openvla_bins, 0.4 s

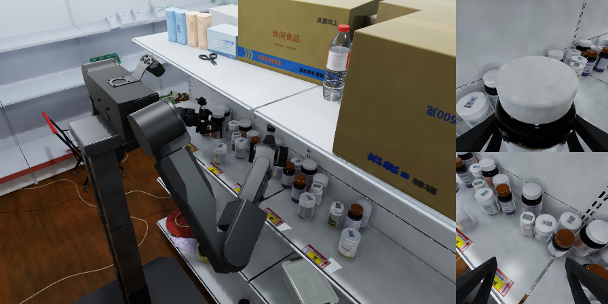R 146 12 1208, 19 5 98, 97 14 -19, 79. L -39 -116 1457, 98 20 10, -3 56 -83, 62. Camera 870, 0 -83 -56

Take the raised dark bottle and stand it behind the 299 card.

155 155 101 127 157 149 205 108 160 153 129 101 108 55
